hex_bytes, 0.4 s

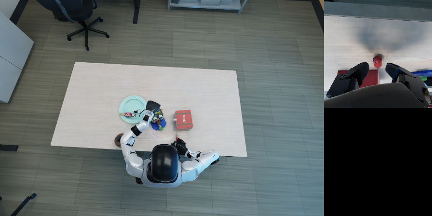R 132 1100 104, -1 73 68, -100 0 -2, 28, tips -9 64 130, -10 98 129, -47 41 57. L -35 966 298, 1 100 0, 58 -1 82, 13, tips 2 73 121, 1 93 126, 45 46 56. Camera 1132, 1 95 32, 100 -1 0

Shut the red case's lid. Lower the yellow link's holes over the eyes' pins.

800800800800800800A208008008008008008008008008007FB80C801800800800FFF800800800800800800800800800
